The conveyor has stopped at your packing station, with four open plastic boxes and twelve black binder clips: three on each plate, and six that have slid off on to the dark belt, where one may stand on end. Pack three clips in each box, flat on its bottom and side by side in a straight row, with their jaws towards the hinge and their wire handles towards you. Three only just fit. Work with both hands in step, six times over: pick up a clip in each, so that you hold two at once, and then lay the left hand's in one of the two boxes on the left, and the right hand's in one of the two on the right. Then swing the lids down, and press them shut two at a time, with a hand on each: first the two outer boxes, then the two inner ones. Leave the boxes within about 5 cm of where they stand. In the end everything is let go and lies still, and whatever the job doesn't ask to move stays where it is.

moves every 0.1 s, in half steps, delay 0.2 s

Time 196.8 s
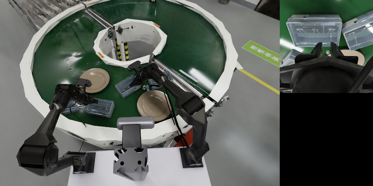C558 R494687388471588537420499440016 L422684351503595531402497518016

R544432468531504521517 L494470498530492495516
R525438489527504519500 L500476504522494495500
R525442489527504519529 L500476504524494495529
R531444481529504519529 L498476502526492495529
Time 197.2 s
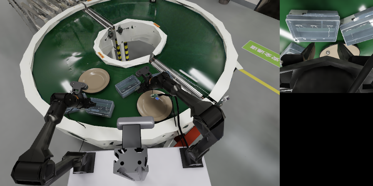C558 R504683376466583545419499441045 L421680348503589546401496514046

R541444472531504519516 L498472502530492493515
R525448489527504517500 L498476508524492495500
R523448489527504517507 L498474508526494495507
R529448483527504517507 L496472506528492493507
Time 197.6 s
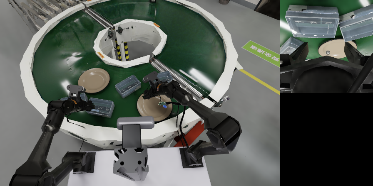C558 R511681368464579550419499442073 L420679346503584555401496511074

R539448474529504519500 L494470506532492493500
R524452491525504517500 L498472510526494495500
R523452489525504517500 L497472512526494495500
R523450487525504517500 L498470510528494495500
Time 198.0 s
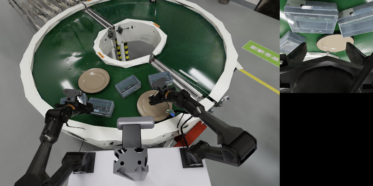C558 R519679360462573556417500444080 L419677344503577564400497508080

R525450483525504515500 L496468510528494495500
R520452491523502515500 L495468512526494495500
R514454497521502515500 L497470516524494495500
R508458504522502511500 L497472516520496495500
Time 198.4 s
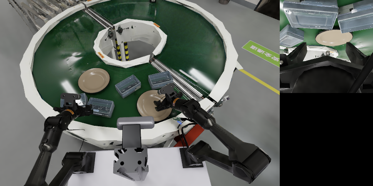C558 R526677353460568561416500445080 L419675343502570572400498505080

R502460508520502511500 L497474518518496497500
R497460512518502511500 L499474518516498499500
R495460516518502511500 L499474518516498499500
R495460518516502511500 L499474518516498499500
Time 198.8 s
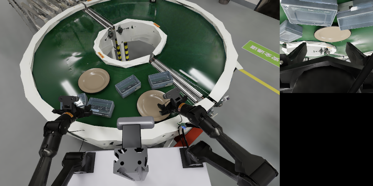C558 R530675348458564565416500446080 L418675342501565576400499502080

R495462518516502511500 L499474520516498499500
R495460518516502509500 L499474520516498499500
R493462518516500509500 L499474520514500499500
R491464522514500509500 L501476520512500499500
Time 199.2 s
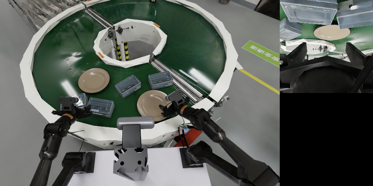C558 R532675346458562566415500447080 L418674342501562578400500501080

R487466525512500507500 L501476520512500501500
R485466527512500507500 L501476520510500500500
R485466527512500507500 L499478518508500500500
R485466527510500506500 L499484512506500500500
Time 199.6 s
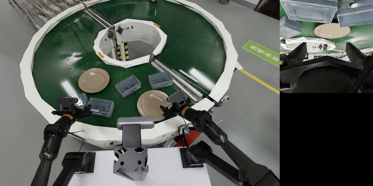C558 R533674345458561567415500447080 L418673342501560580400500501080

R485468527510500506500 L500488508
R489474522508500506500 L502496504
R493484512506500504500
R498492506
